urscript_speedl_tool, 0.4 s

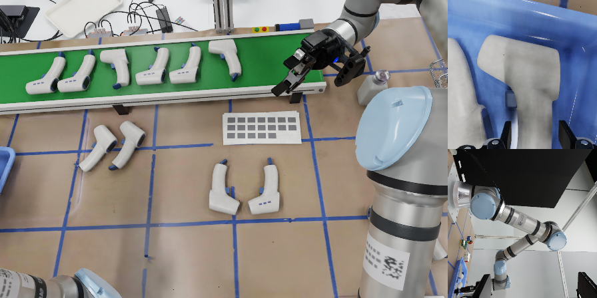R 90 497 371, -73 -14 -67, 16 -99 3, 88. L -762 781 242, -3 99 16, 99 0 15, 51. Camera 815, -5 91 40, 100 5 0

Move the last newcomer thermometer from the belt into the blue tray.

speedl(in_tool([0.000, 0.000, 0.000, 0.00, 0.00, 0.00]), a=5) # right
rq_move(0) # right
speedl(in_tool([0.032, 0.001, -0.199, 0.00, 0.01, 0.00]), a=5) # left
rq_move(0) # left
